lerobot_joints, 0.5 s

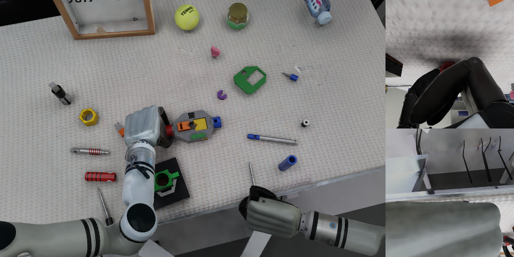R joints 48 -108 -44 -89 -80 93 -92, 214 -107 6, 45 -4 -89, 9 100 0, 13, tips -14 99 105, -32 113 131, -29 87 77, -41 86 60, -60 81 54. L joints -51 -109 -19 -87 23 66 44, 411 60 15, 0 -70 -71, 100 -1 1, 28, tips 17 94 112, 42 117 138, 36 84 80, 49 85 63, 64 81 53. Camera 154 62 770, 31 -8 -95, -22 -98 0
{"right_j1.pos": 47.7, "right_j2.pos": -108.3, "right_j3.pos": -44.1, "right_j4.pos": -89.5, "right_j5.pos": -80.4, "right_j6.pos": 93.0, "right_j7.pos": -92.3, "right_grip.pos": 12, "right_thumb_x.pos": -14.3, "right_thumb_y.pos": 99.4, "right_thumb_z.pos": 104.5, "right_index_x.pos": -31.6, "right_index_y.pos": 112.7, "right_index_z.pos": 131.2, "right_middle_x.pos": -28.7, "right_middle_y.pos": 87.0, "right_middle_z.pos": 77.5, "right_ring_x.pos": -40.9, "right_ring_y.pos": 86.0, "right_ring_z.pos": 60.1, "right_little_x.pos": -59.8, "right_little_y.pos": 80.6, "right_little_z.pos": 54.3, "left_j1.pos": -50.9, "left_j2.pos": -109.0, "left_j3.pos": -19.5, "left_j4.pos": -87.5, "left_j5.pos": 22.9, "left_j6.pos": 66.1, "left_j7.pos": 44.5, "left_grip.pos": 27, "left_thumb_x.pos": 16.6, "left_thumb_y.pos": 94.1, "left_thumb_z.pos": 111.8, "left_index_x.pos": 41.5, "left_index_y.pos": 116.7, "left_index_z.pos": 137.9, "left_middle_x.pos": 35.5, "left_middle_y.pos": 84.2, "left_middle_z.pos": 80.4, "left_ring_x.pos": 48.6, "left_ring_y.pos": 85.4, "left_ring_z.pos": 63.4, "left_little_x.pos": 64.1, "left_little_y.pos": 81.1, "left_little_z.pos": 53.2}

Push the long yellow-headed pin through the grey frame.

{"right_j1.pos": 51.0, "right_j2.pos": -104.1, "right_j3.pos": -44.3, "right_j4.pos": -99.3, "right_j5.pos": -81.4, "right_j6.pos": 94.7, "right_j7.pos": -96.7, "right_grip.pos": 0, "right_thumb_x.pos": -14.3, "right_thumb_y.pos": 99.3, "right_thumb_z.pos": 104.6, "right_index_x.pos": -31.6, "right_index_y.pos": 112.7, "right_index_z.pos": 131.2, "right_middle_x.pos": -28.7, "right_middle_y.pos": 87.0, "right_middle_z.pos": 77.5, "right_ring_x.pos": -40.9, "right_ring_y.pos": 86.0, "right_ring_z.pos": 60.1, "right_little_x.pos": -59.8, "right_little_y.pos": 80.6, "right_little_z.pos": 54.3, "left_j1.pos": -50.9, "left_j2.pos": -109.0, "left_j3.pos": -19.5, "left_j4.pos": -87.5, "left_j5.pos": 22.9, "left_j6.pos": 66.1, "left_j7.pos": 44.5, "left_grip.pos": 0, "left_thumb_x.pos": 16.7, "left_thumb_y.pos": 93.9, "left_thumb_z.pos": 112.1, "left_index_x.pos": 41.5, "left_index_y.pos": 116.3, "left_index_z.pos": 137.8, "left_middle_x.pos": 35.5, "left_middle_y.pos": 84.2, "left_middle_z.pos": 80.4, "left_ring_x.pos": 48.6, "left_ring_y.pos": 85.4, "left_ring_z.pos": 63.4, "left_little_x.pos": 64.2, "left_little_y.pos": 81.1, "left_little_z.pos": 53.2}
